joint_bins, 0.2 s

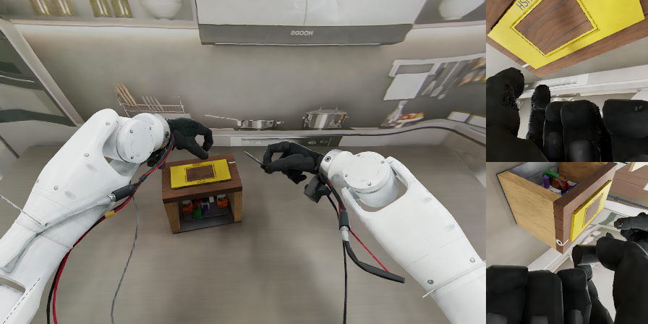R joints 124 60 -124 -79 3 9 28, 565 -54 235, -12 99 -11, -86 -5 51, 13, tips -14 -136 175, -15 -163 174, -15 -132 119, 0 -126 108, 13 -127 98. L joints 48 -67 -59 -76 46 1 -42, 617 93 229, -7 -73 -68, 97 11 -22, 18, tips -6 142 186, -8 169 181, -9 142 118, 2 139 106, 16 129 87. Camera 96 -6 694, 72 1 -69, 3 -100 1

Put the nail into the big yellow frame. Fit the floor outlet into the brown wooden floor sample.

137 129 119 142 110 106 124 0 128 128 128 128 128 128 128 128 128 128 128 128 128 128 128 129 121 116 141 109 122 132 48 128 128 128 128 128 128 128 128 128 128 128 128 128 128 128
